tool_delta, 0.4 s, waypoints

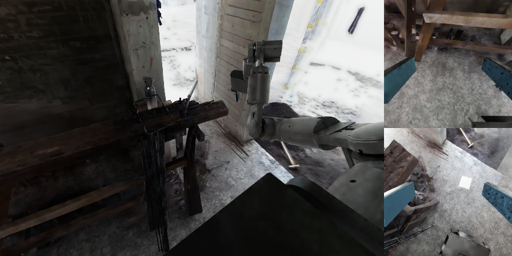R 280 483 781, 23 89 39, 86 0 -51, 94. L -645 787 98, -46 68 57, 80 4 60, 94. Base. Head -36 40. Camera 662, 0 64 77, 100 0 0

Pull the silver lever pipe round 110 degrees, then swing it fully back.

R500500500 L500499500500500500500 B512484520 E501499
